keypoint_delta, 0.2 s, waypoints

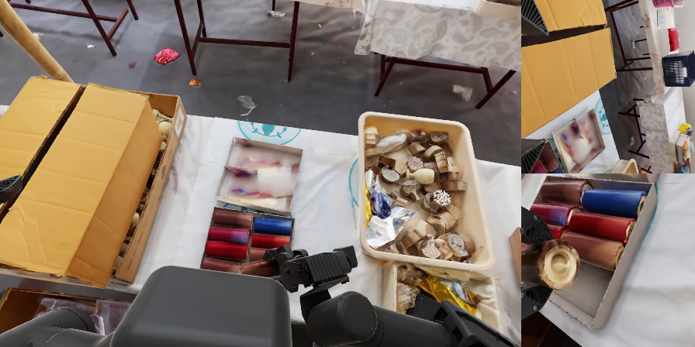R 27 811 128, -39 91 17, 18 25 -95, 43. L -443 478 262, 46 58 67, 83 -1 -56, 108. Camera 923, 0 89 45, 100 0 0

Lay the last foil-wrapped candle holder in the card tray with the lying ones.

R508507496495499484475486515
